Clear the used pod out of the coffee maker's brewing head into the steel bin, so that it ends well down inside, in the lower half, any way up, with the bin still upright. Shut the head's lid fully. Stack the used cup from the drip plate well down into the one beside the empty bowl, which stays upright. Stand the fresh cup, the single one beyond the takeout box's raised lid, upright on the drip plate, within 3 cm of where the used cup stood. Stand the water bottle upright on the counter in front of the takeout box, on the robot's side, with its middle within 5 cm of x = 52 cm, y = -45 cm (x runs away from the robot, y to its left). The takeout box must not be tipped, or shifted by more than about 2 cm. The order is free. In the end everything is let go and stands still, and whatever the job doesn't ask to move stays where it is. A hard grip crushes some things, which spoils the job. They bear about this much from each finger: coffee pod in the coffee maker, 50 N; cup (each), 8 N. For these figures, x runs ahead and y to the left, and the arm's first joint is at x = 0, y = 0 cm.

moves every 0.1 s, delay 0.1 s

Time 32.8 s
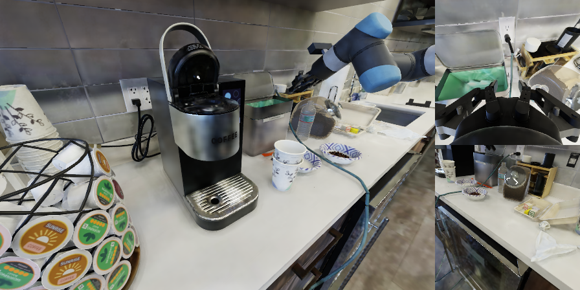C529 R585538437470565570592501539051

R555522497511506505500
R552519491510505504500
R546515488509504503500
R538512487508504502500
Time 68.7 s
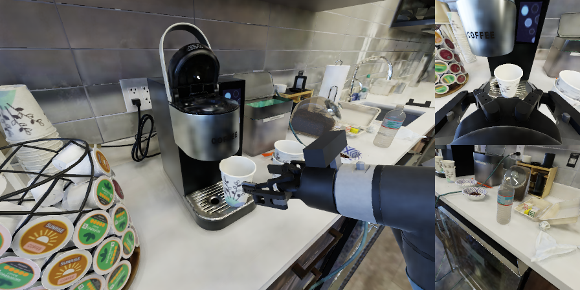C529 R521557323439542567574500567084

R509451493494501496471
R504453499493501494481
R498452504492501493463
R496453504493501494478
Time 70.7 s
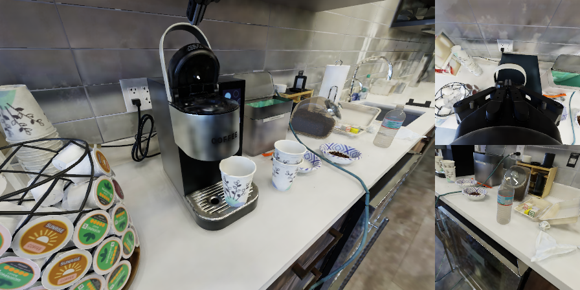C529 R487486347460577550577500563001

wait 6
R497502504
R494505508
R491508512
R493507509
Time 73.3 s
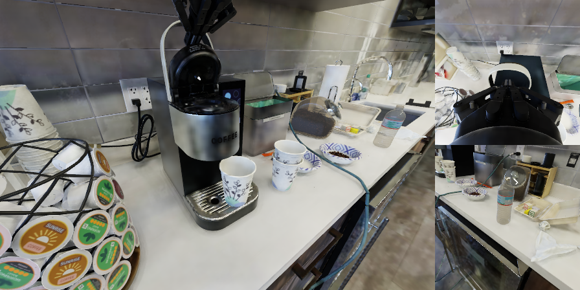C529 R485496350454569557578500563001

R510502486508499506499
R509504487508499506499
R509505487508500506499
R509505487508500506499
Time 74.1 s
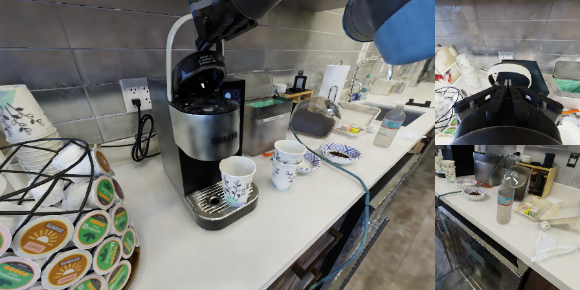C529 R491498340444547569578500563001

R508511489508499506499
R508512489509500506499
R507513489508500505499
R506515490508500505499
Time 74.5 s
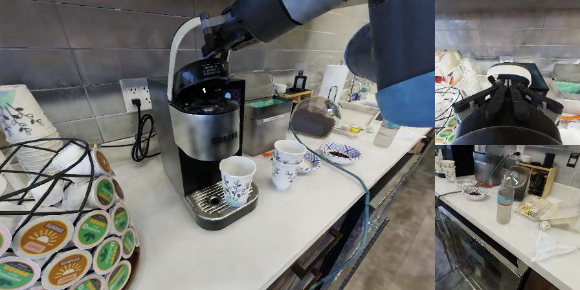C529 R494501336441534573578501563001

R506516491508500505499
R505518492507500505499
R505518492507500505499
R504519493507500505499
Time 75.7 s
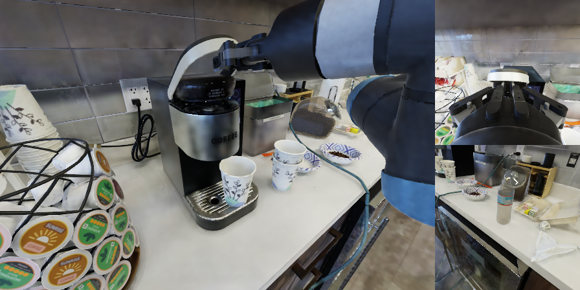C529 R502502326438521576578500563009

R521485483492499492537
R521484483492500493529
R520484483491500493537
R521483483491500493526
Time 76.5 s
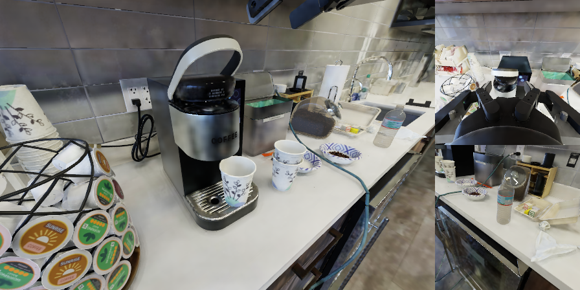C529 R517490315445547569578500563085

hold
hold
hold
hold
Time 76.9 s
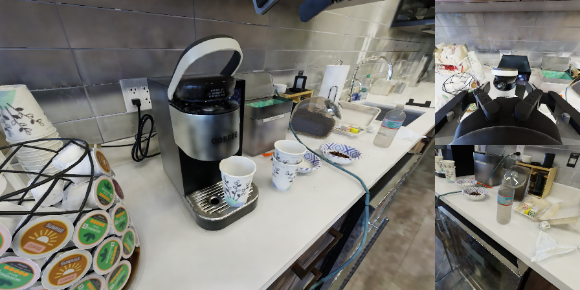C529 R516490315444547569577499563085

hold
hold
hold
hold
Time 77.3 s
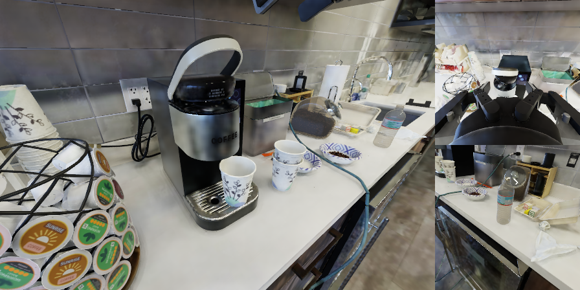C529 R516490315444547568577500563085

hold
hold
hold
hold
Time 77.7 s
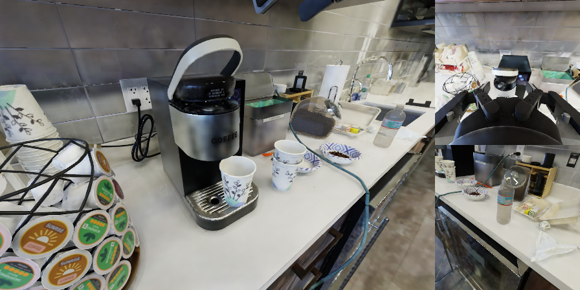C529 R516490315444547568577499563085

hold
hold
hold
hold
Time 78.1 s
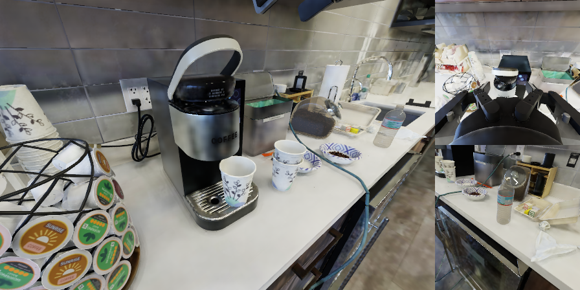C529 R516490315444547568577499563085

done
